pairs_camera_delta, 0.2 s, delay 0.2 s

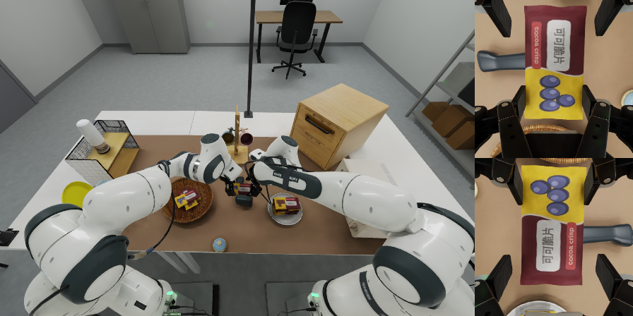R 51 145 931, -40 61 68, -2 -75 66, 87. L -20 149 933, 23 65 73, 1 75 -67, 66. Camera 964, -1 -65 -76

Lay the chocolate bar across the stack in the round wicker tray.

R: position x=+40 y=-2 z=-11 rotation rx=-0.3 ry=+0.4 rz=-0.7 grip=+1 | L: position x=-65 y=+1 z=+10 rotation rx=+0.2 ry=+6.3 rz=+6.5 grip=-40
